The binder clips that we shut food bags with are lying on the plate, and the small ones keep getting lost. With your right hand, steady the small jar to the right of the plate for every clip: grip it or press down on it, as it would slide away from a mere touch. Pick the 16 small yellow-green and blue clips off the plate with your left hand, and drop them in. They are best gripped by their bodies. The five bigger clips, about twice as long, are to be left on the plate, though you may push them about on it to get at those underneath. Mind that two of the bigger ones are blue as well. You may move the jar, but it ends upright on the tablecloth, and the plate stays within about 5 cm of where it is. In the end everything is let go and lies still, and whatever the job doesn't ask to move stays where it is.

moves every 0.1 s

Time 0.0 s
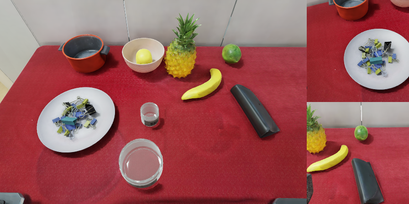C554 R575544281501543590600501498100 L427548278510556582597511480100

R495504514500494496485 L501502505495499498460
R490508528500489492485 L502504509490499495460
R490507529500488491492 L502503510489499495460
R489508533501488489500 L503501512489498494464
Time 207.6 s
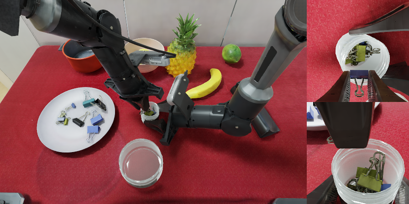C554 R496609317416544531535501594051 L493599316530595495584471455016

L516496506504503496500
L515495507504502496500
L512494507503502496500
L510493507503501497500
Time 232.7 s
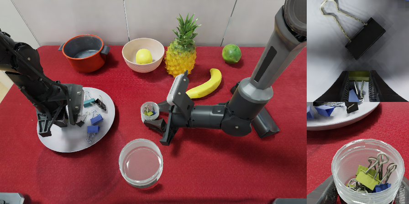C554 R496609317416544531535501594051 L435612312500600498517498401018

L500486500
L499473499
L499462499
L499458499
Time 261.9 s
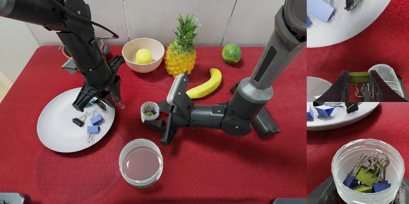C554 R496609317416544531535501594051 L475594316519598494546496589018

L544501503502499489500
L532499504502499492500
L528499504502500493500
L525500504502500494500
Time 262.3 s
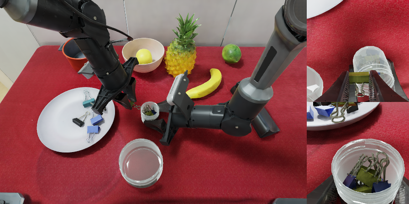C554 R496609317416544531535501594051 L485596316526596495544493589018

L525501504502500494500
L522500504503500495500
L519499504503501496500
L517499504502501496500
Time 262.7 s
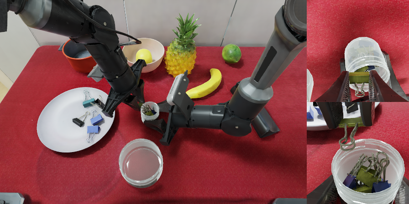C554 R496609317416544531535501594051 L490598316529595496544490589018

L516498504502500496500
L515498503502500496500
L515498503502500496500
L514497504502501496500
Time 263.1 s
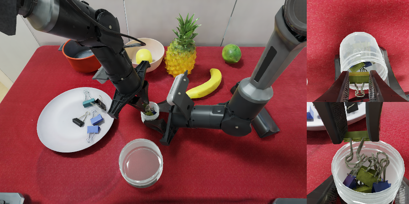C554 R496609317416544531535501594051 L494599316531595496543489589018

L511496504502501497500
L509496504502501497500
L507495503
L506495503
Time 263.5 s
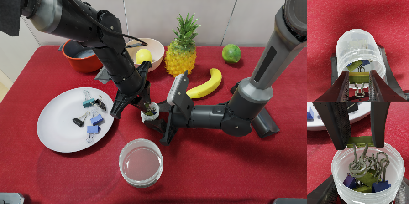C554 R496609317416544531535501594051 L495599316532595497544488589018

L506495503
L506496503
L505496503
L504497502
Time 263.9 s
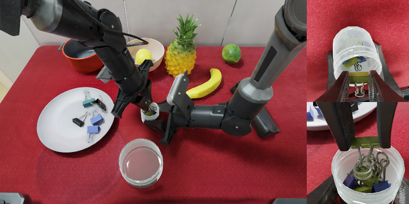C554 R496609317416544531535501594051 L496599317534594497544487589018

L502498501
hold
hold
hold
L500499500500500500514
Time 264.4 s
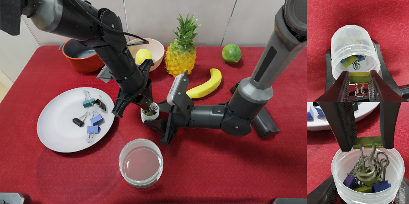C554 R496609317416544531535501594051 L496598317534594498544486589020

L500499500500500500513
L500499500500500500508
hold
hold
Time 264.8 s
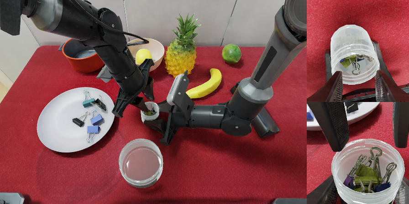C554 R496609317416544531535501594051 L496598317534594498544486589030

hold
L490482498
L480465497
L465459493
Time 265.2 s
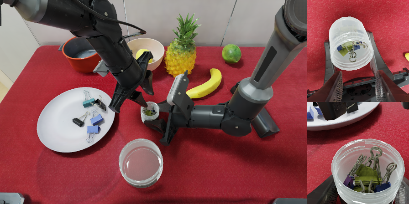C554 R496609317416544531535501594051 L495590317536593500544483588030

L451464489
L454480488497500503500
L463491488497500503500
L473498490498501503500
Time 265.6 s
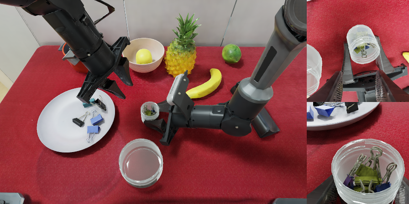C554 R496609317416544531535501594051 L483581315536593500543484589030

L478500491498501502500
L481500493
L483501494
L486501494
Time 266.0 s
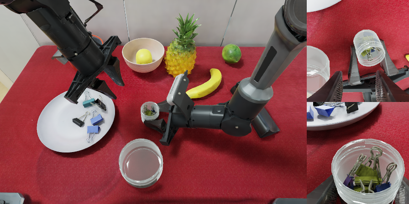C554 R496609317416544531535501594051 L479580315536593500543484589030

L486501493
L487501493
L488501493
L491502494
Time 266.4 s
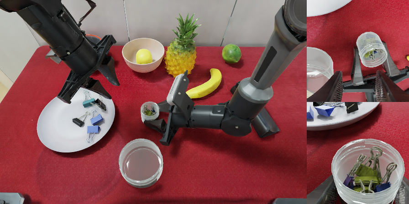C554 R496609317416544531535501594051 L476579314536593500544484589030

L493503494
L494504495
L494504495
L495504495
L495504495
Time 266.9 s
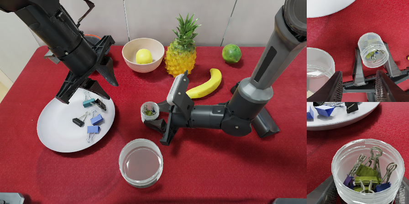C554 R496609317416544531535501594051 L475579314535594499544484589030

L496503496
L497502498
hold
hold
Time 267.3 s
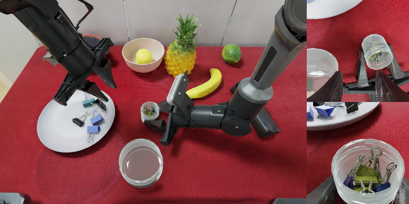C554 R496609317416544531535501594051 L474580313535594498544486589030

hold
hold
R500500500500500500534
R500500500500500500534
R500500500500500500522
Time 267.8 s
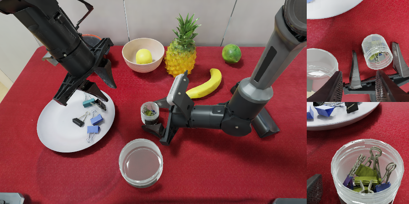C554 R496609317416544531535501594082 L474580313535594498544486589030

hold
hold
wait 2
R513491495
R527482490
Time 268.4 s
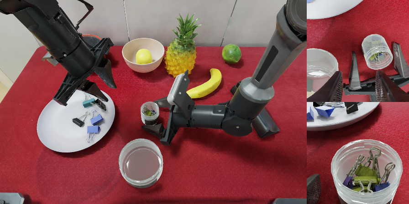C554 R497608317416544531536502593084 L474580313535594498544486589030

R534471487
R534465485
R528460486
R525458487
